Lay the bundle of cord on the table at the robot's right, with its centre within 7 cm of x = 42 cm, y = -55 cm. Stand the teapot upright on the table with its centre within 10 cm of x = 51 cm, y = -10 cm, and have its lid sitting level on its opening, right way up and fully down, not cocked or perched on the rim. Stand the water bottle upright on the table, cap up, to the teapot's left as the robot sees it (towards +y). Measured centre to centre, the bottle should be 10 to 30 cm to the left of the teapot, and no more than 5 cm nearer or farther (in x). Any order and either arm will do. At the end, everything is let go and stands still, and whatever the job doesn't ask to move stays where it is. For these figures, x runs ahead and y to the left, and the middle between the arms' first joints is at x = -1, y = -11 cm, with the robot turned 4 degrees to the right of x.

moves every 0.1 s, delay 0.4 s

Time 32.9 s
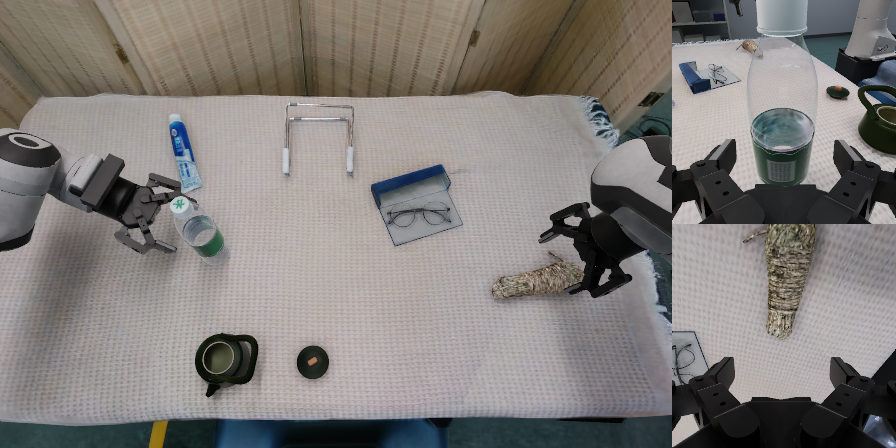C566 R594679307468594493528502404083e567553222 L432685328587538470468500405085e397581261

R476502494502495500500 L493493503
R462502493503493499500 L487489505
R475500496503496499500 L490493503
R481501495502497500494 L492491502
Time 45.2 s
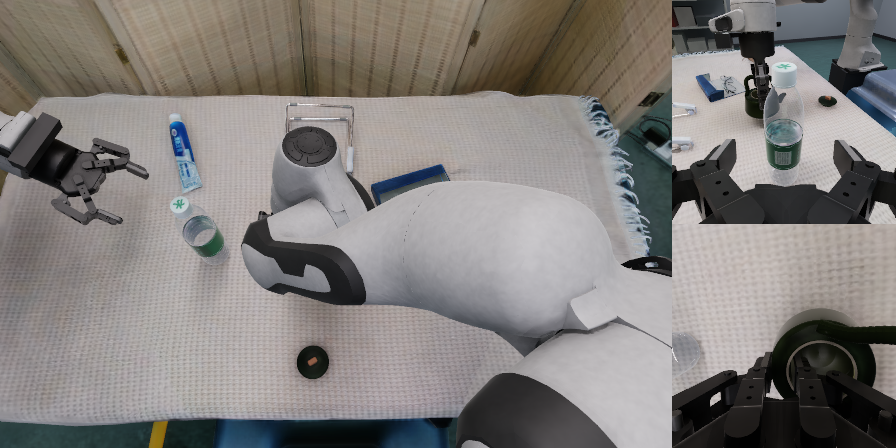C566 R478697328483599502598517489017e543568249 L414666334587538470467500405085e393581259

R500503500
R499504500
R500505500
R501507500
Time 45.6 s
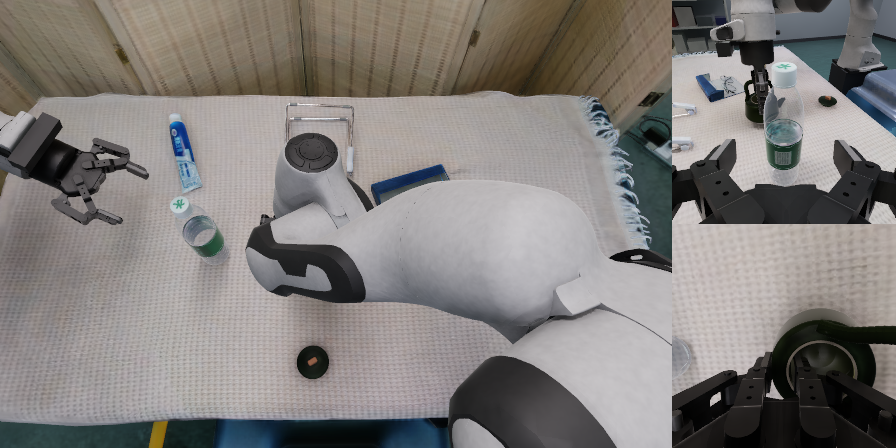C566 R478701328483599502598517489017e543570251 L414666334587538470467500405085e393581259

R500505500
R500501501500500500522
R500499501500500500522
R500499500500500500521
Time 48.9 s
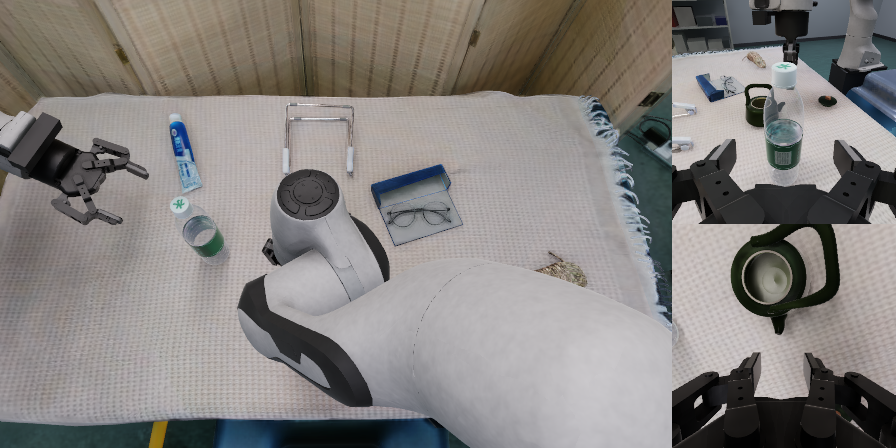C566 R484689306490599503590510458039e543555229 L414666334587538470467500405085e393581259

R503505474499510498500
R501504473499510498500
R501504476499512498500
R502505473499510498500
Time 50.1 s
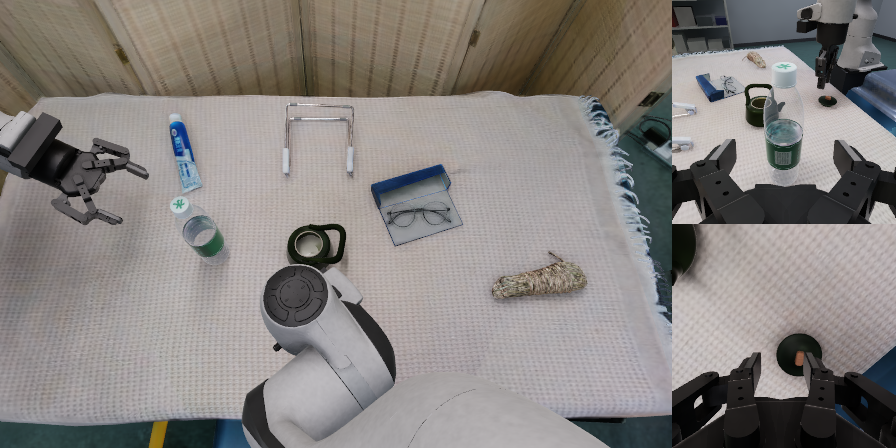C566 R488695277499600501566501425039e542551214 L414666334587538470467500405085e393581259

R499500492
R499500493500503500500
R499500496
hold
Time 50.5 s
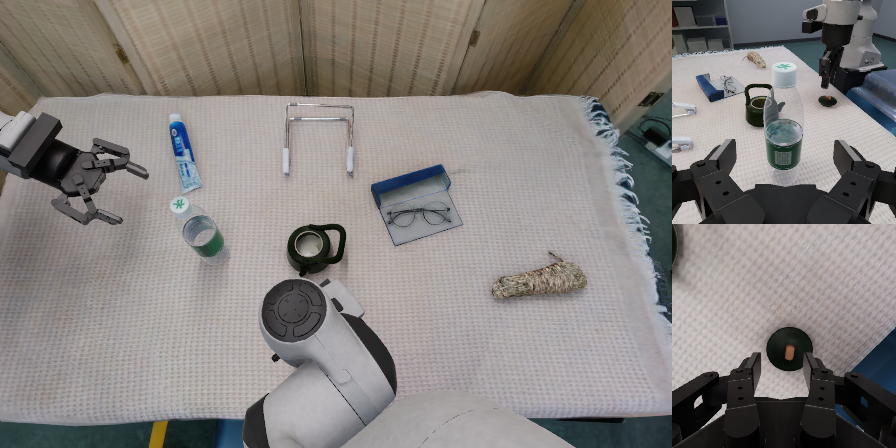C566 R489696274500600500562500422039e541551212 L414666334587538470467500405085e393581259

R499499501
hold
hold
hold
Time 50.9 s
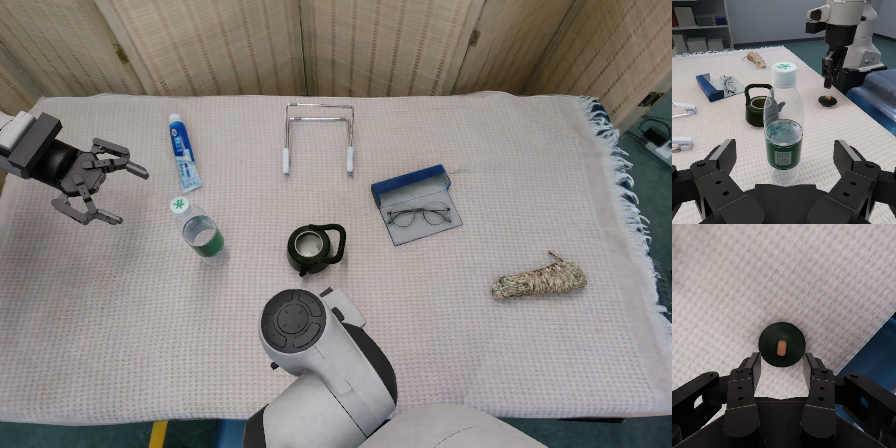C566 R489696272500600500560500420039e541551211 L414666334587538470467500405085e393581259

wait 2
R499512500499505499500
R499524500499510499500
R499527501500506500500
R500520502
R500510502
R499509500
R499506500500500500461
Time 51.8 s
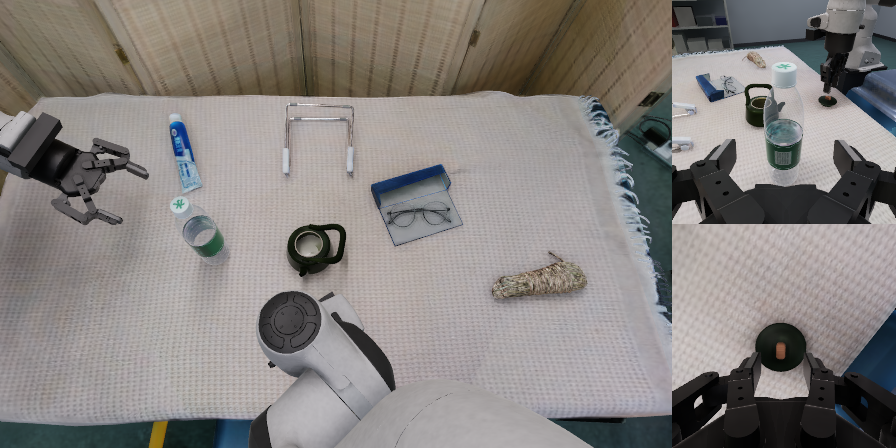C566 R489702271501600499553499415039e540552217 L414666334587538470467500405085e393581259

R499503501500500500461
R498500501500500501465
R499500500500500500475
R500501499500500500485
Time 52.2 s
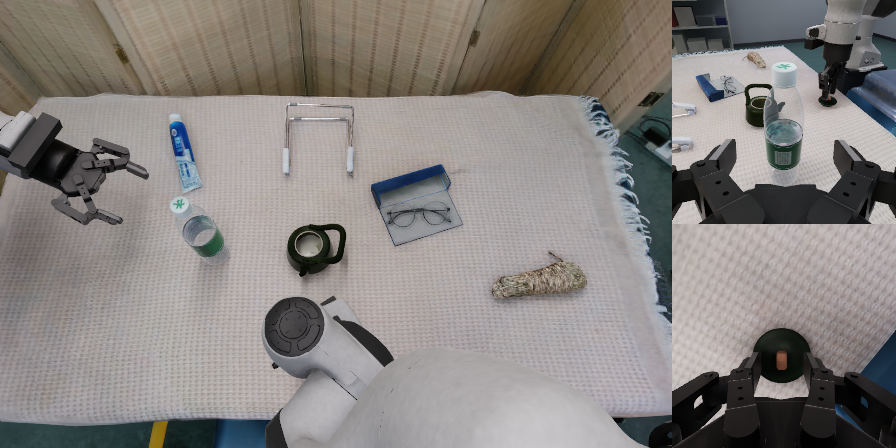C566 R489707272501600499553499415037e540554224 L414666334587538470467500405085e393581259

R500501499500500500490
R500501499500500500490
R500501499500500500490
hold
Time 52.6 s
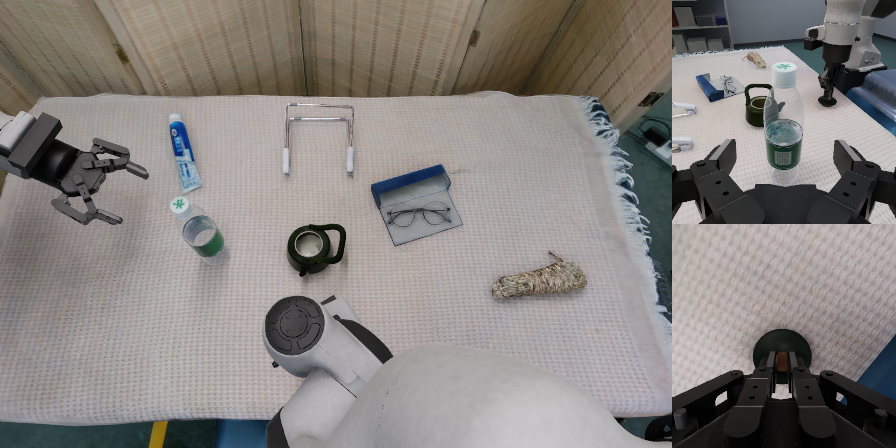C566 R489707272500600500553499415010e539554225 L414666334587538470467500405085e393581259

hold
hold
hold
R500487500
R500473501
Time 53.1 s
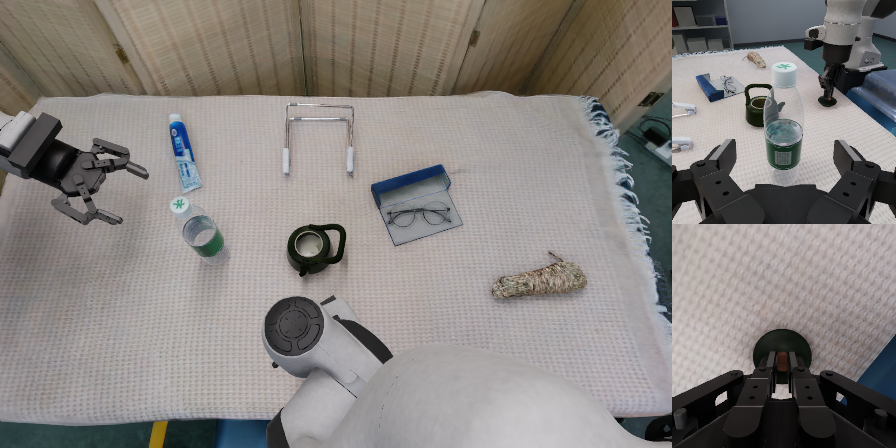C566 R489707272501600500553500415010e540554223 L414666334587538470467500405085e393581259

R500466506
R500471509
R500476517
R500472525
R500479518
R499493504
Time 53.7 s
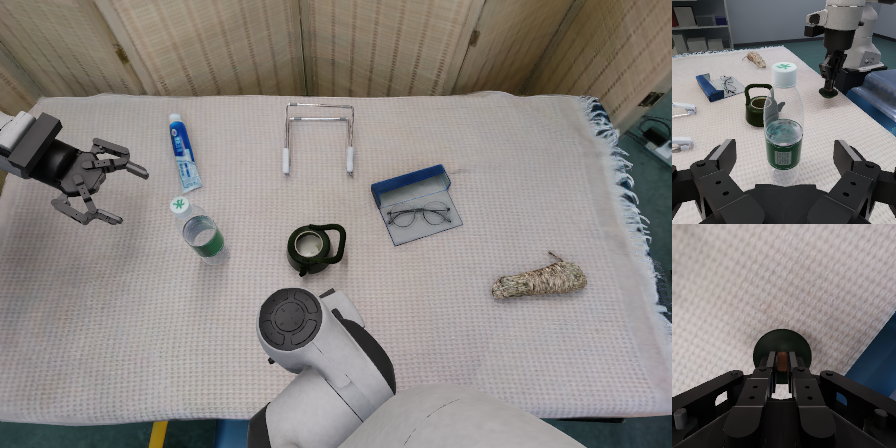C566 R488697273501600500553500415010e541551214 L414666334587538470467500405085e393581259

R500502497
hold
R499497502
R499497501
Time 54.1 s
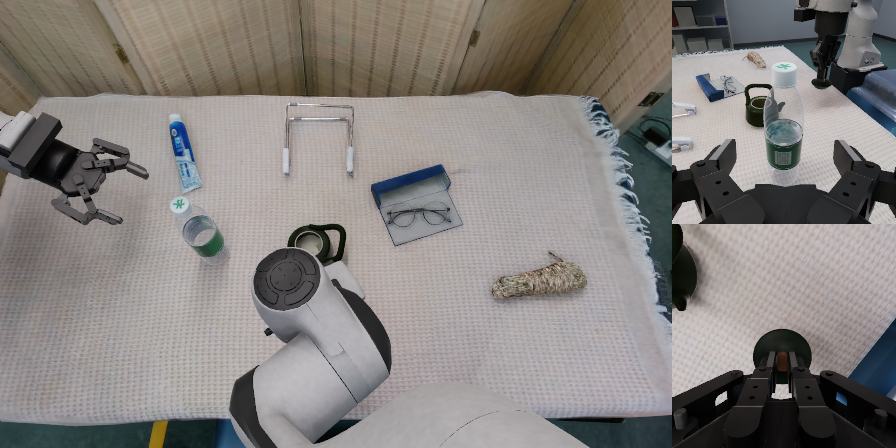C566 R488689280501600500552499415010e542550210 L414666334587538470467500405085e393581259

R500498500
hold
hold
hold
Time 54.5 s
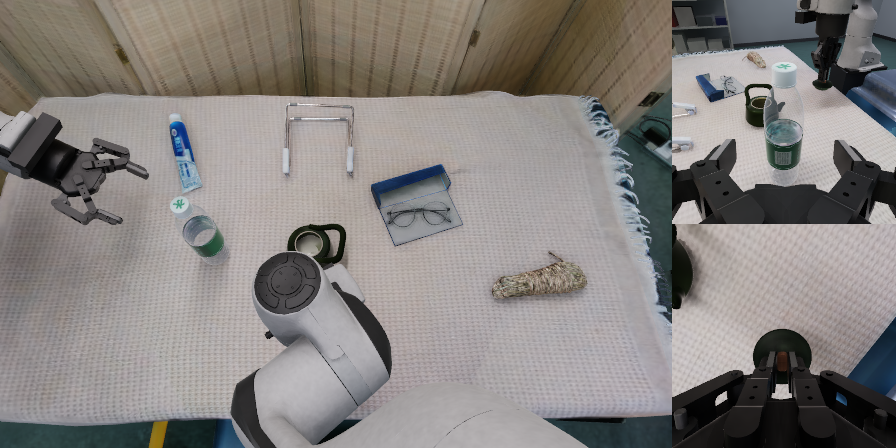C566 R488690280501600500553499415010e542550211 L414666334587538470467500405085e393581259

R499489512
R499478523
R500476530
R501484526
R500493525
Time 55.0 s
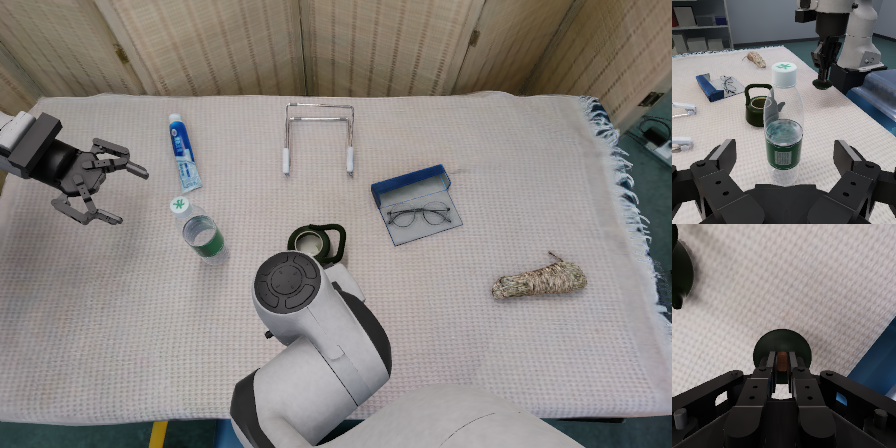C566 R488689280500600500553500415010e542550210 L414666334587538470467500405085e393581259

R500495528
R500497533
R500500536
R500501528
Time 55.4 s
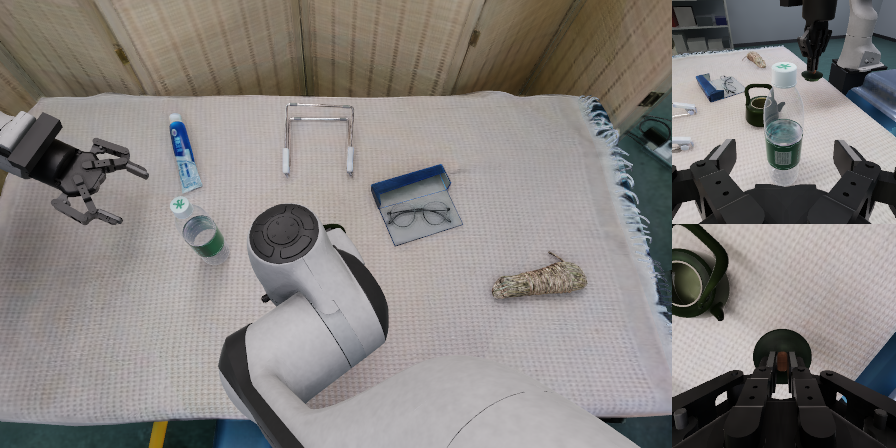C566 R488681291500600500552500415010e543551212 L414666334587538470467500405085e393581259

R501502527
R500501530
R500502534
R501503524
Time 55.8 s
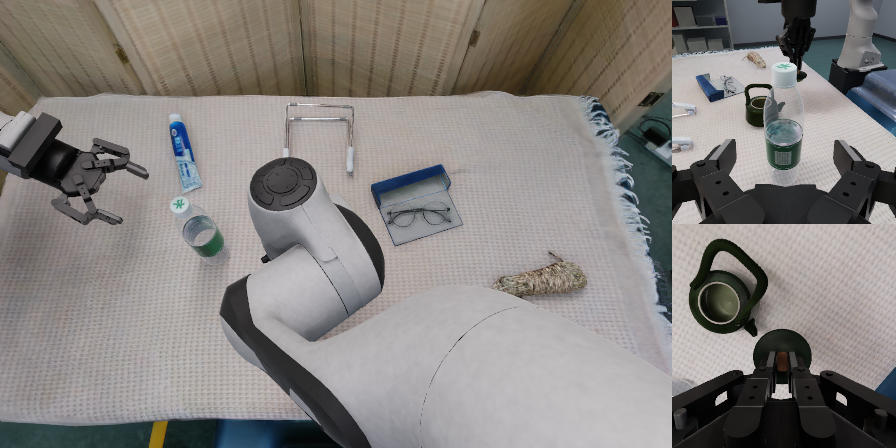C566 R487679304500600500553500415010e543553221 L414666334587538470467500405085e393581259

R500504516
R499504514
R500505518
R502506516
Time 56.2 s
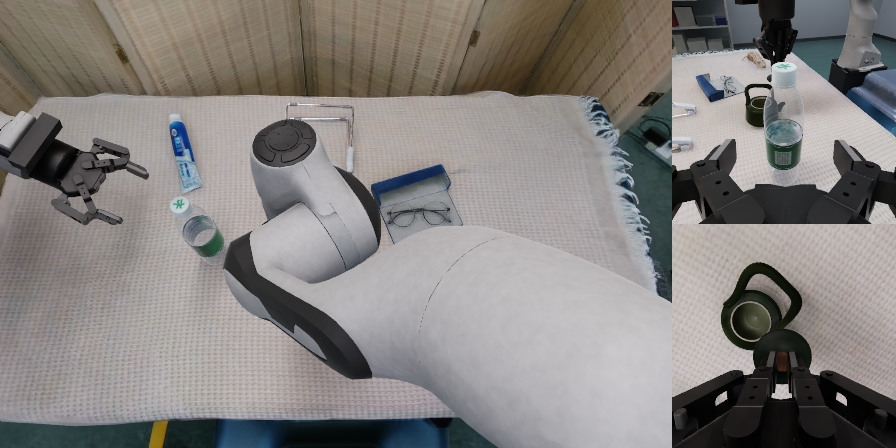C566 R487680316500600499552500415010e543556230 L414666334587538470467500405085e393581259

R501503511
R500503508
R500503508
R501504509
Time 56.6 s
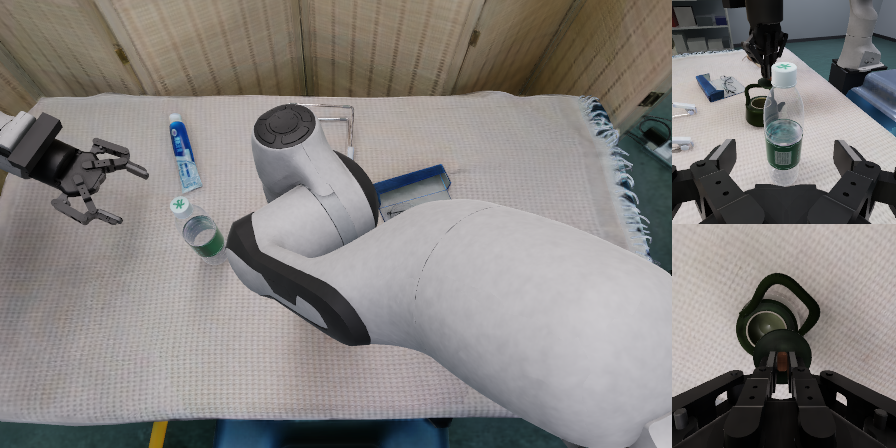C566 R487681322500600499552500415010e543559236 L414666334587538470467500405085e393581259

R501503509
R501503508
R500502505
R500502502
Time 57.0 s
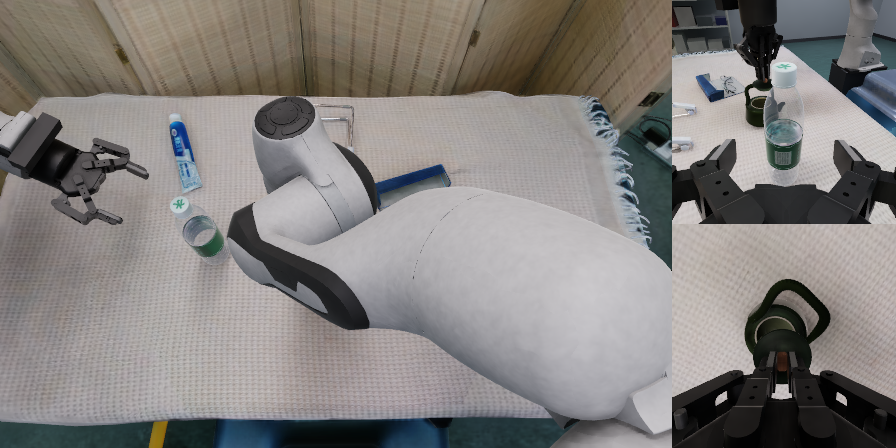C566 R486682325500600499553500415010e543560238 L414666334587538470467500405085e393581259

hold
R501501501
R502501501
R502501501
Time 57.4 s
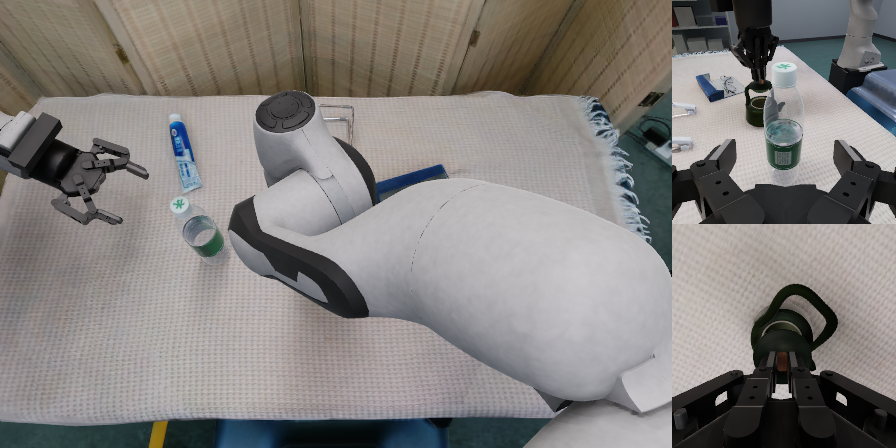C566 R486682327500600499552499415010e542561240 L414666334587538470467500405085e393581259

hold
hold
hold
hold
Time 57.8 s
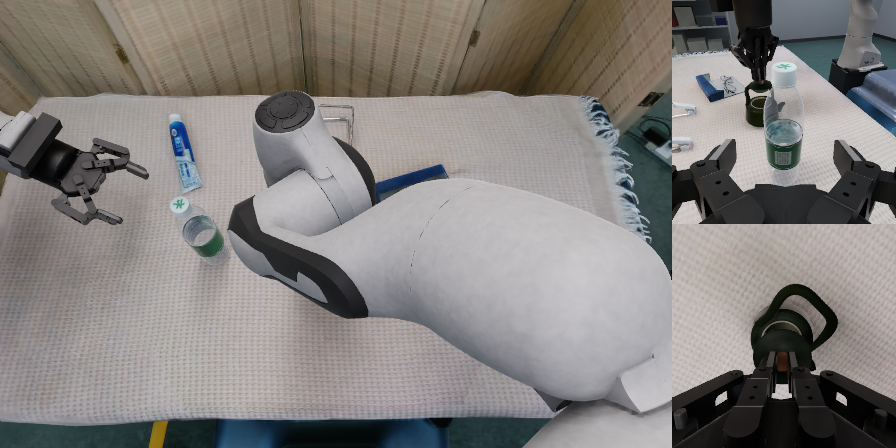C566 R486682327500600499553499415010e542561240 L414666334587538470467500405085e393581259

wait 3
R500509501
R500518501
R500515501
R500511501
R500508501
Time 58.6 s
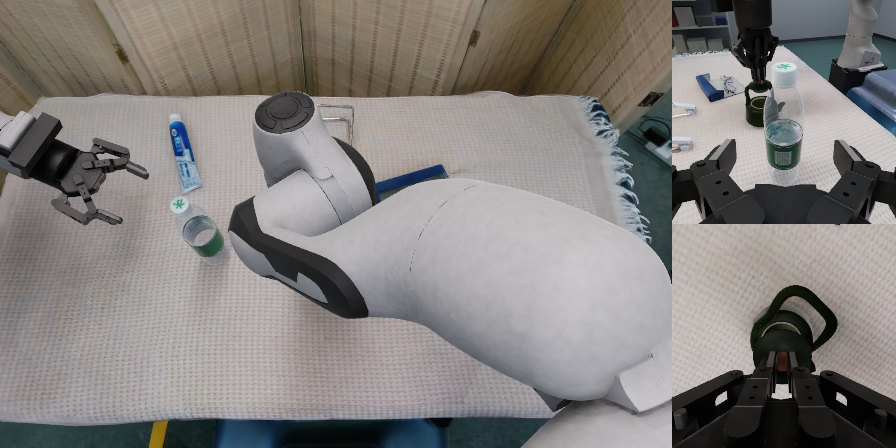C566 R487683327501600500553499415010e542562241 L414666334587538470467500405085e393581259

R500512500
R500512500
R500507501
R500505500
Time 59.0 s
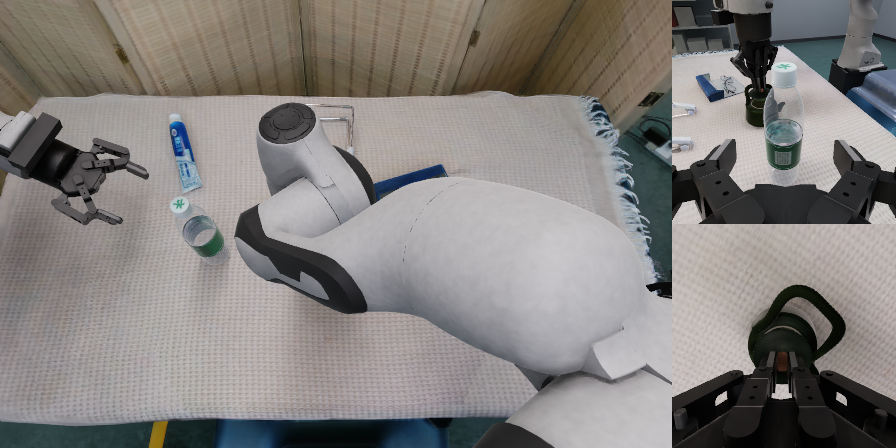C566 R487689327501600499553499415010e542564244 L414666334587538470467500405085e393581259

R500506500
R500507500
R500507500
R500504500
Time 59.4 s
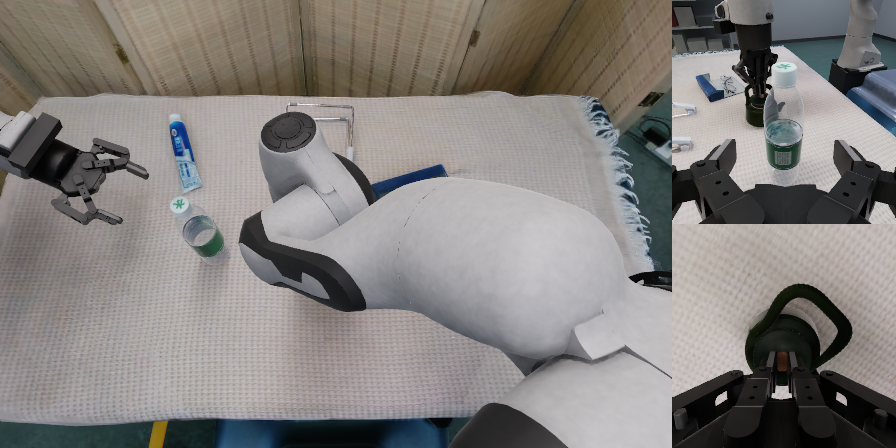C566 R487693327501600499553499415010e541565246 L414666334587538470467500405085e393581259

R500501500500500500514
R500501500500500500514
R500501500500500500514
R500500500500500500505
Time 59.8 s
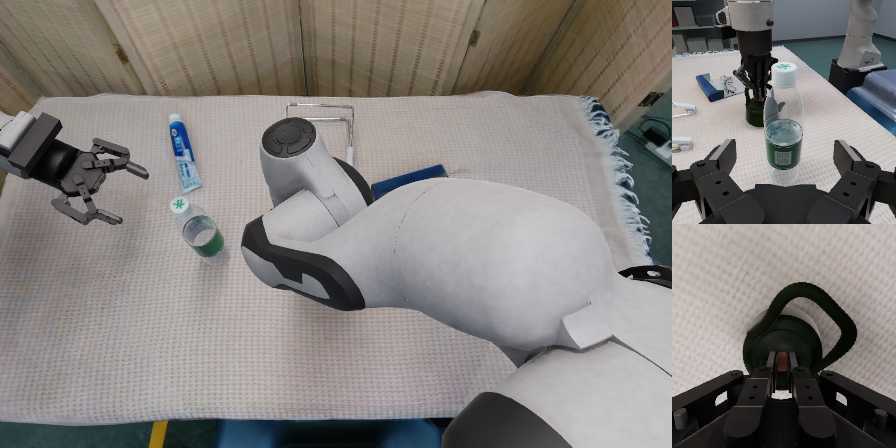C566 R486696327501600499553499415010e541566247 L414666334587538470467500405085e393581259

hold
hold
hold
hold
